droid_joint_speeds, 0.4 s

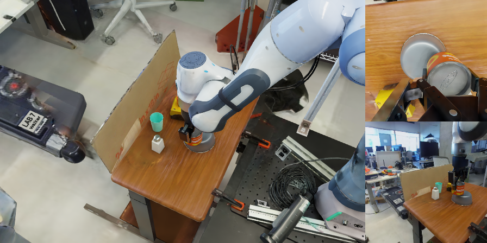R joints 10 16 -7 -135 1 149 3, 507 21 95, -2 -3 -100, 0 100 -3, 66. Camera 233 574 1013, 29 -51 -81, -87 -50 0

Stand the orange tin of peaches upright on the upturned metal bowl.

[-0.10, 0.02, -0.04, 0.02, 0.02, -0.02, -0.14, 0.71]
